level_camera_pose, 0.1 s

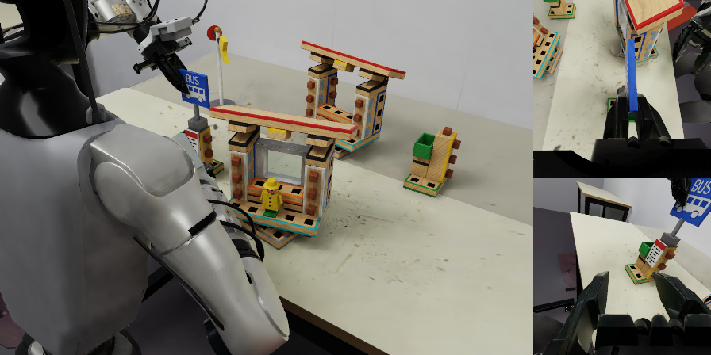R -143 432 660, -44 20 88, 83 -28 48, 49. L -142 351 819, 59 70 -40, -57 1 -82, 6. Camera 541, 0 55 83, 100 0 0
R464608415456520588583472548049 L464588455559570460443501418006

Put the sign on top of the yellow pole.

R464608415456520588583472548050 L465588455559570460444501417000
